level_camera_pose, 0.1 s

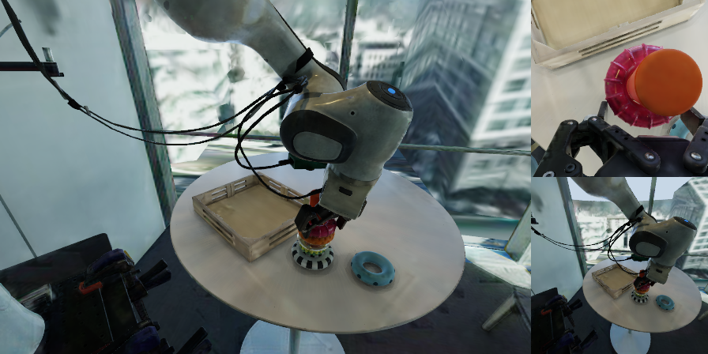R 129 383 460, -12 94 32, 94 0 34, 87. Camera 489, 0 47 88, 100 0 0
R532596365488594532594500534087

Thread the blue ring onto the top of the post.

R533596364488594532594500535088
